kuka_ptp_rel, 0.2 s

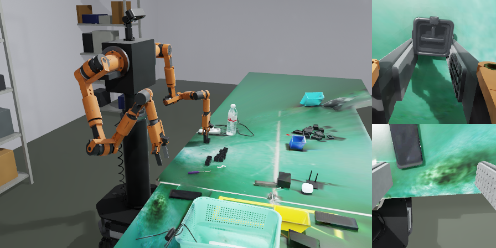R joints 121 -66 -84 -116 30 134 8, 367 -403 214, 22 0 -97, 1 -100 0, 72. L joints -90 -75 124 -114 -12 104 -39, 353 352 22, 1 1 -100, 0 -100 -1, 28. Camera 935 -1682 909, -32 88 -34, 94 34 0

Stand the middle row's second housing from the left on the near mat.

L: PTP_REL {A1 0.25, A2 -0.03, A3 0.01, A4 0.79, A5 0.28, A6 -0.95, A7 0.12}
L: GRIP(20.2)
